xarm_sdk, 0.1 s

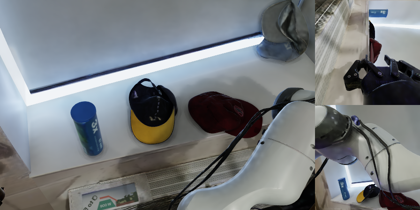R 401 -312 22, 66 75 -1, 1 0 100, 64. Camera -148 188 970, 63 -13 -77, -20 -98 1
arm.set_servo_cartesian([400.7, -312.2, 21.5, 90.4, -0.2, 138.6])
arm.set_gripper_position(626)

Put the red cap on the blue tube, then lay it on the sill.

arm.set_servo_cartesian([413.8, -306.2, 8.8, 88.3, 0.0, 138.7])
arm.set_gripper_position(557)
